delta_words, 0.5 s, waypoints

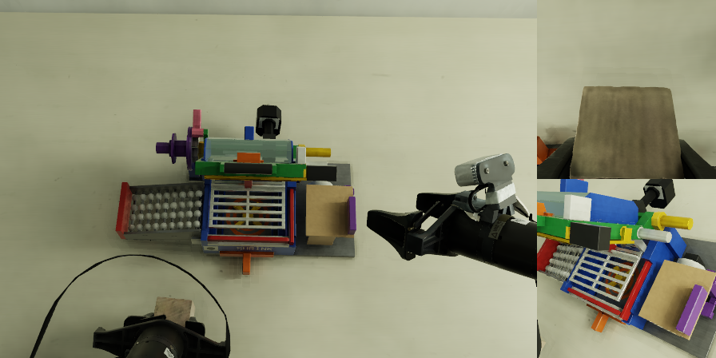R 189 627 248, -67 57 48, 75 50 43, 99. L -103 770 130, 4 87 50, -100 -1 9, 49. Camera 849, 3 91 42, 100 -4 0

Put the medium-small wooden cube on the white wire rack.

R right 0 tipaway 0 open 1 L right 2 up 8 tipaway 0 close 42
